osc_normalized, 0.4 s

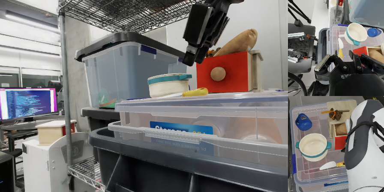R 592 -100 334, 15 54 -83, 98 3 19, 49. Camera 273 -235 269, 75 66 -2, 66 -75 -5

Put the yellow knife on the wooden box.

[0.023, 0.028, -0.092, -0.033, 0.037, -0.013, -0.15]
